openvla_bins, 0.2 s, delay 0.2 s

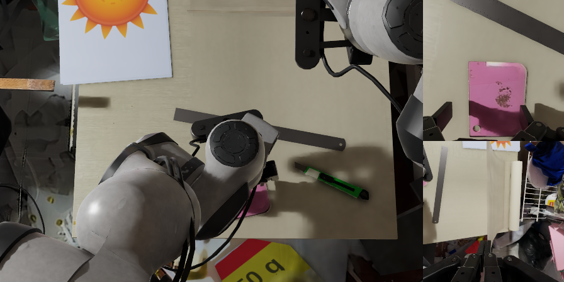R 188 -172 936, 1 -20 98, 0 -98 -20, 3. L 47 83 1297, 5 23 97, 98 -20 0, 88. Camera 1309, 0 -23 -97

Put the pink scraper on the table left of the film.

128 128 128 128 128 128 0 128 129 131 128 128 128 253
